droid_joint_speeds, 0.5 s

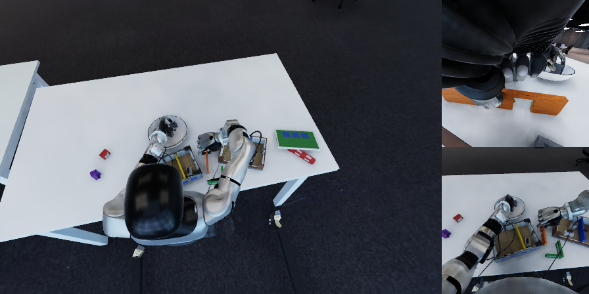R joints -89 -48 128 36 -42 -52 -51, 294 -118 29, 0 2 -100, -3 -100 -2, 7, tips -9 -86 129, -10 -106 128, 0 -81 80, 14 -82 76, 29 -85 72. L joints -48 1 -20 50 18 25 7, 466 24 32, 39 -66 -64, 89 44 9, 32, tips -7 70 135, -10 115 132, 0 80 79, 14 84 74, 31 84 74. Camera -142 -125 831, 50 -6 -87, -14 -99 0

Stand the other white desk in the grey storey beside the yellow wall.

[-0.01, -0.01, 0.00, -0.01, 0.00, -0.01, 0.01, 0.66, -0.005, 0.017, 0.008, -0.004, -0.020, 0.007, 0.000, 0.000, 0.000, 0.000, 0.000, 0.000, 0.000, 0.000, 0.000, 0.00, 0.00, 0.00, 0.00, 0.00, 0.00, 0.00, 0.58, 0.000, 0.000, 0.000, 0.000, 0.000, 0.000, 0.000, 0.000, 0.000, 0.000, 0.000, 0.000, 0.000, 0.000, 0.000]
